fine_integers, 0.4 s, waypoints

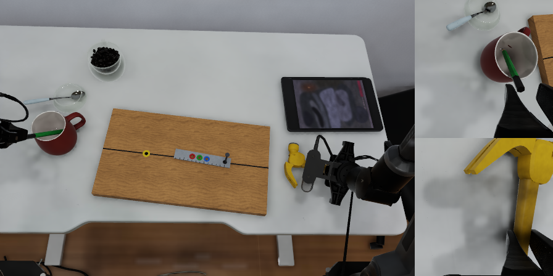R 288 -348 23, 42 -6 -91, 88 -21 42, 22. L 324 368 141, 37 -37 -85, -30 -92 27, 29. Camera -10 -8 844, 42 -4 -91, -1 -100 4
28828,-34818,2309,21816,17398,4224,2248,32409,36820,14092,27195,-3423,6055,2889

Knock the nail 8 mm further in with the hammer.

29622,-35182,2344,21735,17000,4487,0,32386,36822,14111,27195,-3426,6036,2800
